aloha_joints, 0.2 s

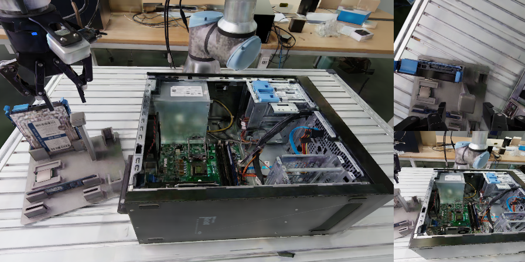R joints 36 -85 106 -112 -89 -82, 404 -329 187, 1 0 -100, -46 89 0, 55. Camera 774 -112 468, -70 10 -71, 8 99 6
[0.622, -1.491, 1.858, -1.949, -1.562, -1.425, 0.62]

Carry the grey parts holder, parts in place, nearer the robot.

[0.636, -1.502, 1.871, -1.951, -1.562, -1.266, 0.62]
